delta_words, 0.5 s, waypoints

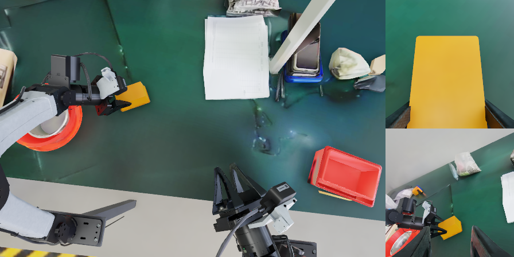R 64 444 15, -35 8 93, 81 53 26, 36. L -216 705 260, 66 71 25, 35 0 -94, 53. Camera 750, 0 98 22, 100 0 0

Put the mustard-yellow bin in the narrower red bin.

R right 1 tipaway 0 open 1 L right 10 up 50 tipnear 1 close 40
